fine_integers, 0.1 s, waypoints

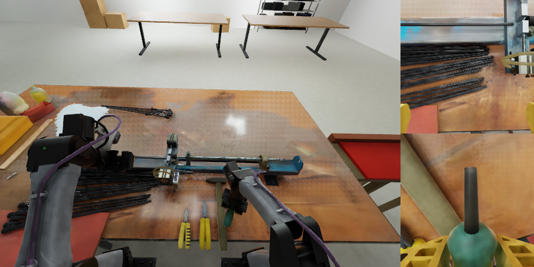R 204 -179 75, -6 1 -100, -40 -92 2, 32. L 273 265 319, 49 -2 -87, -2 -100 2, 93. Camera -48 -24 799, 70 -2 -72, 0 -100 3
20377,-17864,7527,30697,-6369,-908,3238,27303,26510,31912,30204,-191,7913,9300

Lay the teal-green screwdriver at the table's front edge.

19191,-13147,8505,30785,-6364,-508,2671,27295,26499,31925,30198,-194,7918,9300
